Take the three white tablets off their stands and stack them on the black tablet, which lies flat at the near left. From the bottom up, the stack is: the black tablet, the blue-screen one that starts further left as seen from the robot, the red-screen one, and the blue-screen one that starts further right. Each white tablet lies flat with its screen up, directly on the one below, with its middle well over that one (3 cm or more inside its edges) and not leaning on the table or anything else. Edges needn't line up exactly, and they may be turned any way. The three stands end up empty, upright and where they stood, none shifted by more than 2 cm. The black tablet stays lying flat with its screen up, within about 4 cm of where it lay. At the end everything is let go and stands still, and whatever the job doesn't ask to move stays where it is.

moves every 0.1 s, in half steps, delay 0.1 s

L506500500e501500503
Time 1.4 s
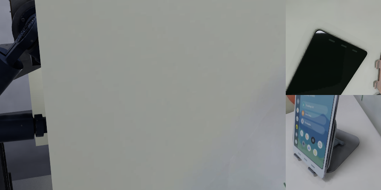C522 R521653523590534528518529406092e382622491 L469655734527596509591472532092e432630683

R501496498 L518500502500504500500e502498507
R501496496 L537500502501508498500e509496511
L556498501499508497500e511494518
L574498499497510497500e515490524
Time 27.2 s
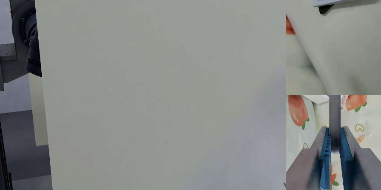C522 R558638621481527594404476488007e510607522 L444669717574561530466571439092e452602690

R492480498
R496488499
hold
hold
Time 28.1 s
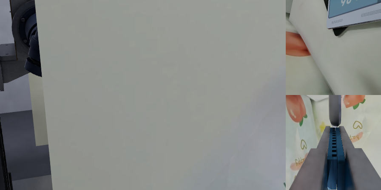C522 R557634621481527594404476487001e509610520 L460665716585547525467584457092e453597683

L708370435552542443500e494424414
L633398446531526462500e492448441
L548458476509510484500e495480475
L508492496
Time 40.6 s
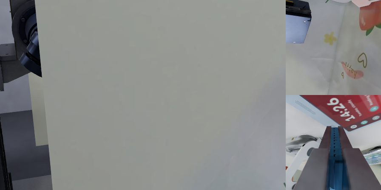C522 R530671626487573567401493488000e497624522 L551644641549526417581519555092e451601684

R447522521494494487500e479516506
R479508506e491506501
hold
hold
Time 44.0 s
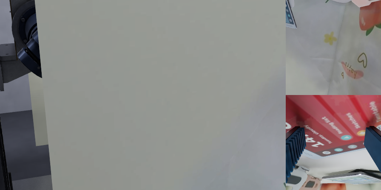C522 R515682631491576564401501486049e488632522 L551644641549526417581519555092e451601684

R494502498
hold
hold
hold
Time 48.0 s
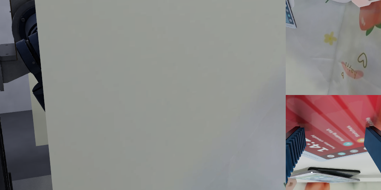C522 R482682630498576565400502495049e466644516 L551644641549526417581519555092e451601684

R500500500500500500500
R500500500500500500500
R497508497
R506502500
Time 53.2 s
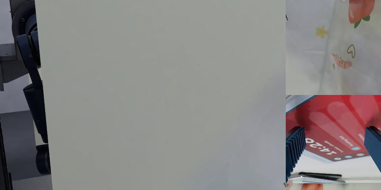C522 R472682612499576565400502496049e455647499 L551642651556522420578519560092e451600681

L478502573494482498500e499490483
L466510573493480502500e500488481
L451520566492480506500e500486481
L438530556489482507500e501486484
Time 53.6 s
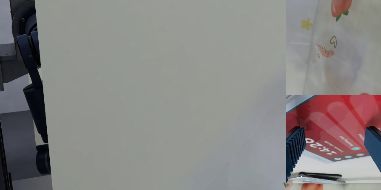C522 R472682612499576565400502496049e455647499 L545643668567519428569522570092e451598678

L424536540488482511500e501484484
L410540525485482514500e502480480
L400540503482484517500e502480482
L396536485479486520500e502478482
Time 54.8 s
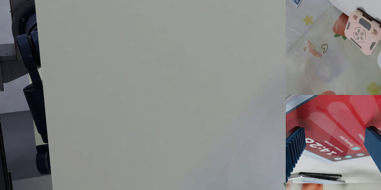C522 R472682612499576565400502496049e455647499 L485653653577518438532572561092e452586668

L467478466487498506500e501492496
L483488482492500504500e501496498
L494496494e500498500
hold
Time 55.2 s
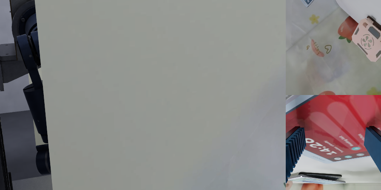C522 R472682612499576565400502496049e455647499 L479650647577516438529578555092e452584668

hold
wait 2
L478518489496502507500e499514504
L424558456483506526500e497548516
L361586423468512546500e488586530
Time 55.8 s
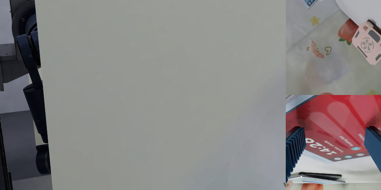C522 R472682612499576565400502496049e455647499 L475652645575517436525581552092e451587669

L321580404459514556500e474610536
L316550405456512551500e462616534
L346518423462508540500e456600526
L404502452475504526500e468562515
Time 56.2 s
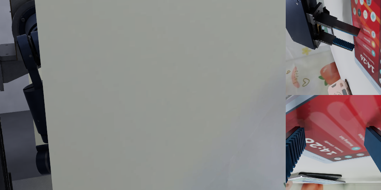C522 R472682612499576565400502496049e455647499 L439666625560522423496597524092e447607675

L464500482490500511500e486524506
L494502498
hold
hold
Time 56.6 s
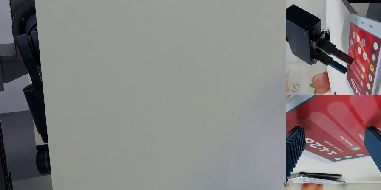C522 R472682612499576565400502496049e455647499 L430666621558520421488598516092e443614677

hold
R501490498
R501478498
R500480500
R503480503500500500516
R505474504500500500516
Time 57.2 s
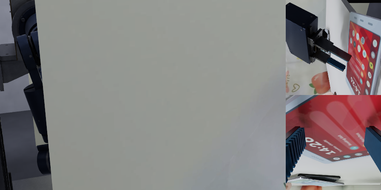C522 R471680611498577563400502495056e456647500 L430666621558520421488598516092e443614677

R507472504
R507472504
R505478504
R504490501
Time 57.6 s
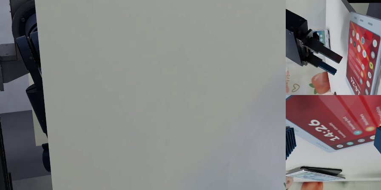C522 R473675611498578563400502495066e459647503 L430666621558521421488598516092e443614677

hold
hold
hold
R504498506501498498500e504498506
R518500514497488489500e523494520
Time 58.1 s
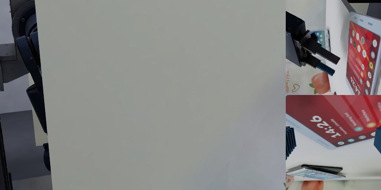C522 R473674612498577563400502495066e461647504 L430666621558521421488598516092e443614677

R538500525492478479500e546486540
R557496533488470471500e564478556
R567486539485462463500e575466566
R577476542483458461500e579454574
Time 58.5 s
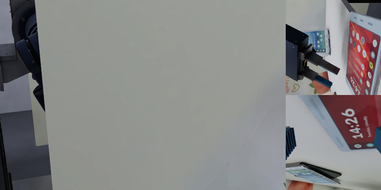C522 R483673617501582558405519475066e470643513 L430666621558521421488598516092e443614677

R579466540483456461500e577444573
R576460537481458462500e572436570
R569454533481462467500e563434565
R559454525484468472500e548438553
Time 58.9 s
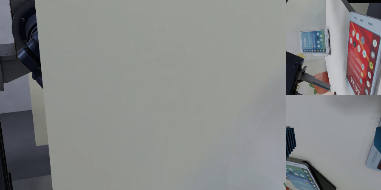C522 R500666625509588547428538442066e486631528 L430666621558521421488598516092e443614677

R544462519488476479500e534452538
R524476510494486487500e518470523
R507490504497496495500e506488508
hold
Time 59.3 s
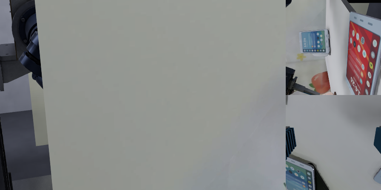C522 R508660628514590542443542429066e493622535 L430666621558521421488598516092e443614677

hold
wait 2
R506506502499498497500e499498502
R523520507494492487500e499496510
R545536510485486474500e495490522
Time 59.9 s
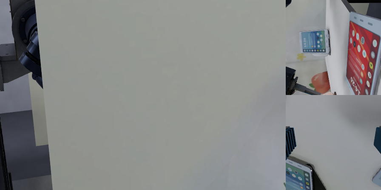C522 R509661629515590540446542427066e493622536 L430666621558521421488598516092e443614677

R563546512478478463500e495486530
R580546511472472455500e491484535
R594540507465468451500e490482539
R602528504460466447500e487480540
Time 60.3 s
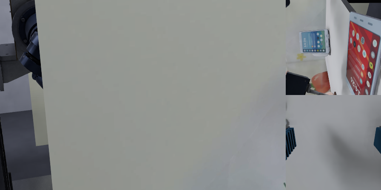C522 R525671631536589527474538411066e491619542 L430666621558521421488598516092e443614677

R602512502461466445500e486482537
R597496500462466450500e488484532
R583486497463472459500e489484528
R561482499471480467500e491488522
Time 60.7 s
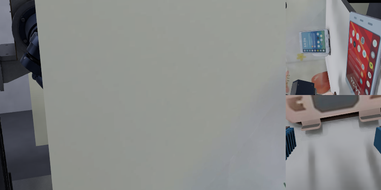C522 R546673630563576515509511401066e488615549 L430666621558521421488598516092e443614677

R536486499483488480500e494494513
R513494500494496494500e499498504
hold
hold
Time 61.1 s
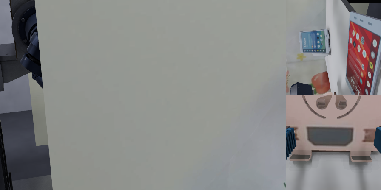C522 R553670630571569511517498402066e487614552 L430666621558521421488598516092e443614677

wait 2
R501510503
R503520505503502499500
R503524505
R503524503
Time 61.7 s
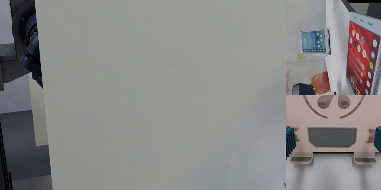C522 R554672631572569512517499401066e486614553 L430666621558521421488598516092e443614677

R501514503
R501512503
R503516503500502500500
R501516503
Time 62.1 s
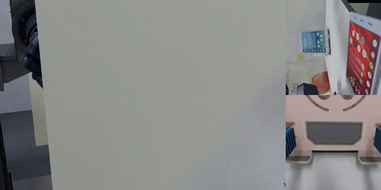C522 R555676631572568511517499401066e484614555 L430666621558521421488598516092e443614677

R499514504
R500514500
R500506500
R494502500
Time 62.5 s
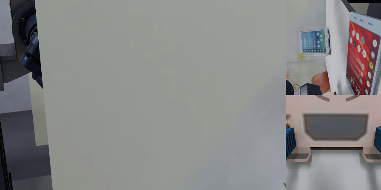C522 R555679632572569511516499401066e482614556 L430666621558521421488598516092e443614677

R490500499
R490500499500498500500e514498490
R491500501e514498490
R494502498
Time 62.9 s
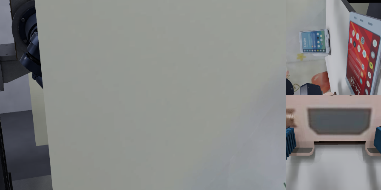C522 R553679632572568512517500401066e483614555 L430666621558521421488598516092e443614677

R492500498500498500500
R492500498
R494502498
R494500498
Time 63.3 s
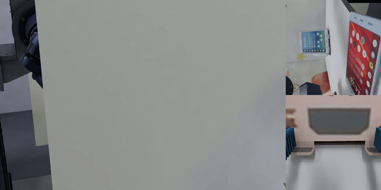C522 R551679632572568513518499402066e484615554 L430666621558521421488598516092e443614677

R494500498500498500500
hold
R498502499
R496500501
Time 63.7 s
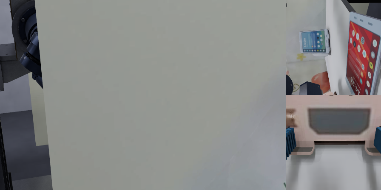C522 R550679632572568514519499402066e485615553 L430666621558521421488598516092e443614677

R494500500
R494502498499498502500
R494500498
R496500499
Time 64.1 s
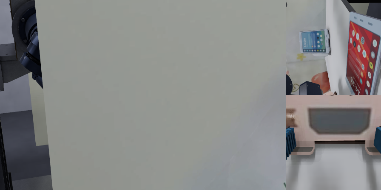C522 R549679632572568514520499402066e485616553 L430666621558521421488598516092e443614677

R496502499
R494502498500498500500
R496500499
R498500499
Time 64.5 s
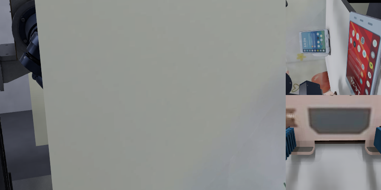C522 R548679632571568515521499402066e485616552 L430666621558521421488598516092e443614677

hold
hold
hold
R502490501
R502478501
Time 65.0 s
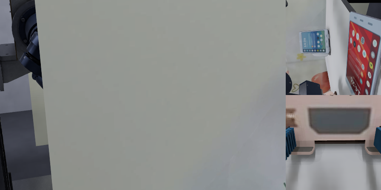C522 R548678632571569515521499402066e485616552 L430666621558521421488598516092e443614677

R502484501
R499484497500500500526
R494476498500500500526
R496472499501500498509
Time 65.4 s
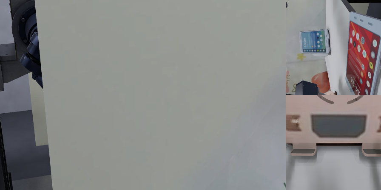C522 R547675631571569515521499402088e487616551 L430666621558521421488598516092e443614677

R496474499
R497474497
R497476497
R498488499
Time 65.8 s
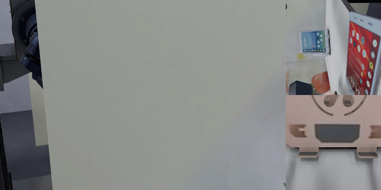C522 R546669631571569515521499402092e488615550 L430666621558521421488598516092e443614677

hold
hold
hold
R501500496503504503500e503500497
R502496488510512508500e505502491
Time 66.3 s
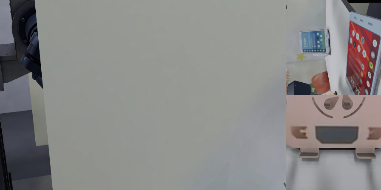C522 R546668631571569515521500402092e489614550 L430666621558521421488598516092e443614677

R504490476519522512500e510506482
R508484463525532519500e512510475
R512478451532540523500e515512467
R515470440538550525500e517514459
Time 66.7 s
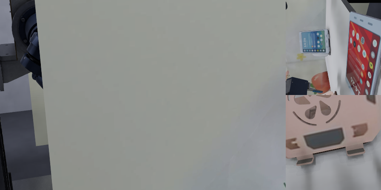C522 R547665625566574513500518402092e491616546 L430666621558521421488598516092e443614677

R523462428542556526500e519516456
R527456416546562527500e517518449
R531450405548566528500e515520446
R532446395548568526500e513520445
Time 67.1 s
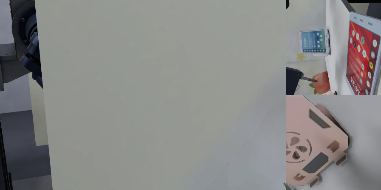C522 R552656608555582513452544424092e495619536 L430666621558521421488598516092e443614677

R533446385549570524500e510520444
R531448378547570524500e507520446
R526452374544568521500e504516449
R521456376541562517500e503516453
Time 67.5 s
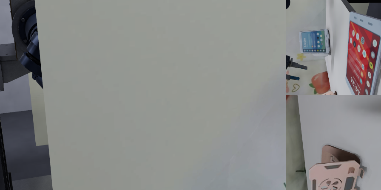C522 R559644582547586518416550480092e497623524 L430666621558521421488598516092e443614677

R515464383537556516500e501514458
R509470396531550514500e499512464
R504478415524540510500e499508472
R502486435517530506500e499508479
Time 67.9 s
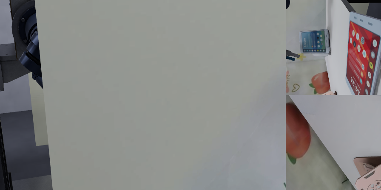C522 R561637559545586522412539529092e497626516 L430666621558521421488598516092e443614677

R500492462510518503500e498504487
R500496487504506501500e501500496
hold
hold
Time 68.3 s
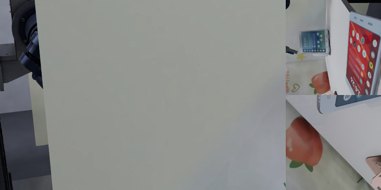C522 R561635552546586522416535541092e497627513 L430666621558521421488598516092e443614677

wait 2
L504510499
L509520497
L509520497
L509520497e502508526
L511522493e503508528
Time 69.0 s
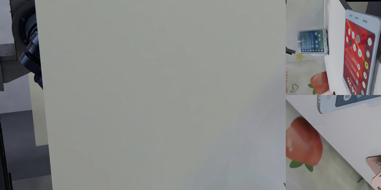C522 R561635552546586522416535541092e497627513 L432670620558520421488598517092e443615678

L512522495
L513518492
L514518488
L514516488
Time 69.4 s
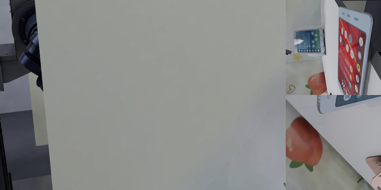C522 R561635552546586522416535541092e497627513 L435674619558521421488598517092e443616681

L515514486
L516512484
L515510486
L516508484e506498508
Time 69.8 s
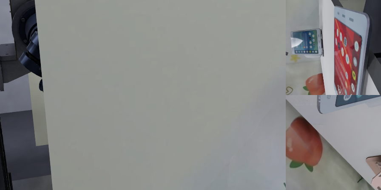C522 R561635552546586522416535541092e497627513 L438677616558521421488598517092e444615680

L517506480e506496508
L514504483
L514502483
L515502480
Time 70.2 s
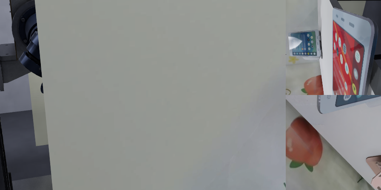C522 R561635552546586522416535541092e497627513 L441679612558521421487598517092e444615680

L514502483
L504500493501500498482
L497500501503500499482e501504515
L497500503502500501478e502504520
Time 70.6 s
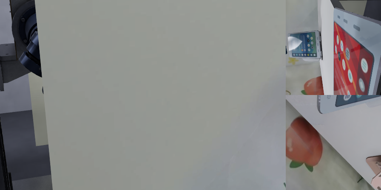C522 R561635552546586522416535541092e497627513 L443679609558521421488598517077e445614679

L498502506499500502482
L499502504500500500477
L499500502500500500480
L499500502500500500477
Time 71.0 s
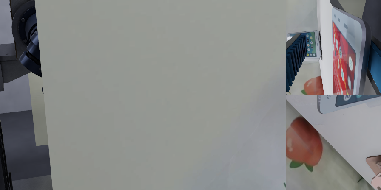C522 R561635552546586522416535541092e497627513 L443679610558521421488598518043e445614682

L499500502500500500481
L499500502500500500472
L499500502500500500476
L500500500500500500494
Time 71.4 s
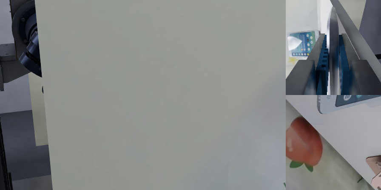C522 R561635552546586522416535541092e497627513 L443679610558521422488598517007e445614682

L500500500500500500494
L500500500500500500494
L501488503
L501476504
L503482503
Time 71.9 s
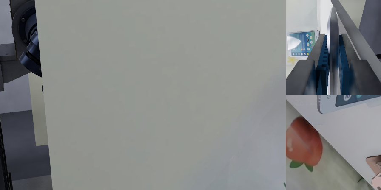C522 R561635552546586522416535541092e497627513 L442678610558522422487598518007e446613682

L504482501
L503476503
L501480503e508492513
L501480503e508490515
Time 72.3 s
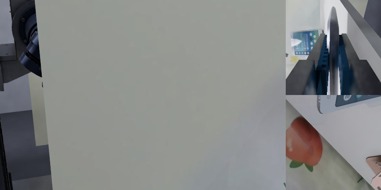C522 R561635552546586522416535541092e497627513 L443673611558522421487598518007e448610682

L503476503
L504482501
L504494501
hold
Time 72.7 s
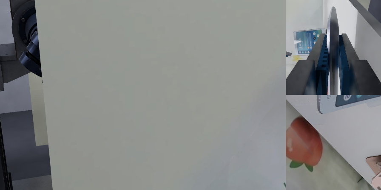C522 R561635552546586522416535541092e497627513 L443670612558522422487598518007e449608684

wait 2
L508498501500496500494e500500500
L538490500498486499494e502500501
L575482503495472496494e503498503
L605474513493458496494e503500505
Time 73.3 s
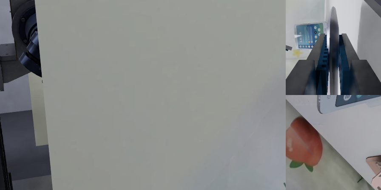C522 R561635552546586522416535541092e497627513 L449668611564520426487598515007e450607684

L627468529492446498494e504500506
L641466550492436499494e506498508
L642468575491428501494e505498510
L632472604492424504494e505498512
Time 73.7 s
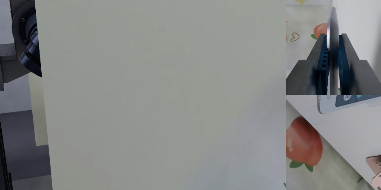C522 R561635552546586522416535541092e497627513 L479660620590515460485599503007e451607686

L615480626493420508494e506498514
L587492640491418514494e505500516
L556504644492420518494e505500516
L528512641495424522494e505500518
